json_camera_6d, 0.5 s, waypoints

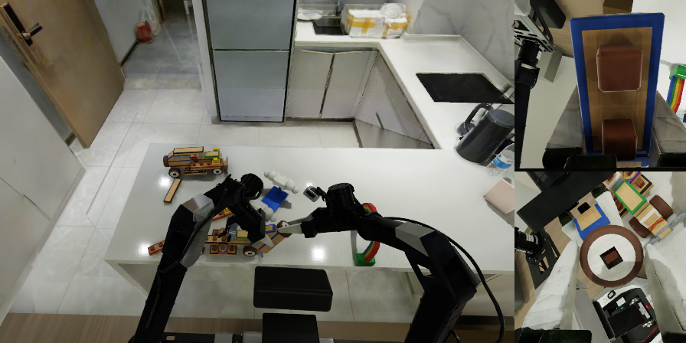R 89 167 811, -85 19 49, 48 -13 87, 51. L 41 210 839, 60 69 40, 4 -53 85, 31. Camera 957, 1 -64 -77
{"right": {"position": [0.089, 0.167, 0.811], "rotation": [-0.232, -0.973, -0.022, 0.477, -0.133, 0.869], "gripper": 0.051}, "left": {"position": [0.041, 0.210, 0.839], "rotation": [-0.798, 0.491, 0.351, 0.044, -0.532, 0.845], "gripper": 0.031}}

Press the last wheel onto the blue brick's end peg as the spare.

{"right": {"position": [0.089, 0.167, 0.815], "rotation": [-0.255, -0.964, -0.080, 0.435, -0.188, 0.881], "gripper": 0.011}, "left": {"position": [0.041, 0.210, 0.841], "rotation": [-0.801, 0.484, 0.352, 0.035, -0.550, 0.834], "gripper": 0.000}}
